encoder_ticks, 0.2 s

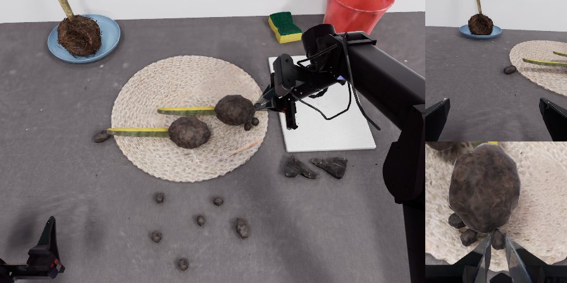R joints 8 145 127 -54 -38 -80, 529 -128 38, 13 65 -75, 99 -2 16, 14. L joints -1 2 0 -11 2 -3, 235 295 113, 97 -5 -24, -4 -100 6, 92. Camera 75 -4 602, 53 -1 -84, -3 -100 0
2134,3694,3488,1430,1614,1143,14,2041,2068,2048,1918,2076,2017,92

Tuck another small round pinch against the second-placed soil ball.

2140,3704,3473,1448,1609,1153,0,2041,2068,2048,1918,2076,2017,92
